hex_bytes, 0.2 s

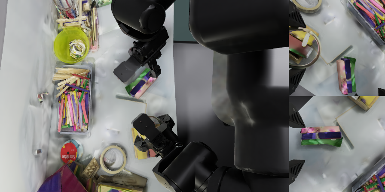R -1 1021 264, -3 100 -3, -72 0 69, 70. L 18 1023 47, -22 94 26, 75 0 67, 86. Camera 1131, 0 99 15, 100 0 0

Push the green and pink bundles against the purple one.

6F38BB7C17F684886C5979018B38688097F77FF558
